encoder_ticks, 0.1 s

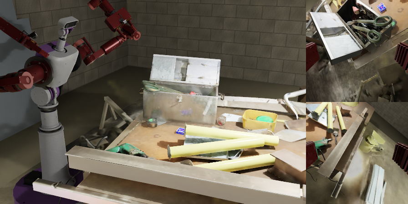R joints 126 17 -16 -114 113 109 15, 320 -476 586, 85 0 -52, 25 -87 42, 92. L joints -60 46 -44 -115 -107 128 -37, 403 403 539, 66 0 -75, -47 -78 -41, 92. Base. Head 0 29. Camera 1204 -1781 904, -26 90 -34, 96 28 0
3480,2244,1866,746,3335,3284,2214,92,1365,2569,1544,740,825,3508,1626,92,0,0,2048,2048,2377

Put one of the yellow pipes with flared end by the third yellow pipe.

3481,2244,1867,745,3335,3285,2214,92,1365,2569,1544,740,825,3508,1626,92,10,-1,2051,2048,2377
